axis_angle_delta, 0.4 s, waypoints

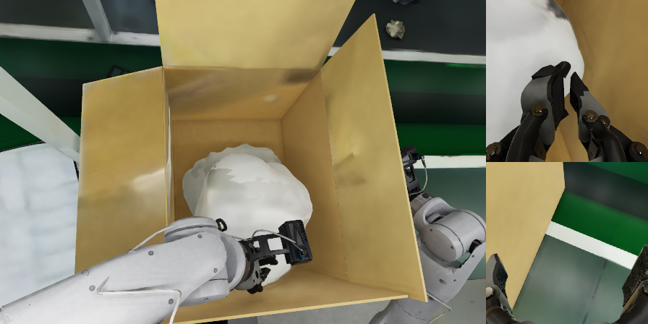R 453 -442 313, 73 32 -61, 39 -92 -1, 121. L 230 -127 406, -14 -56 -81, -96 -12 25, 0. Camera 301 18 1033, 22 -17 -96, -5 -98 17

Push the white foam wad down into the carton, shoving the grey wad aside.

left position: 0.0 0.0 -0.9; rotation: 0.99 0.13 -0.02 0.1
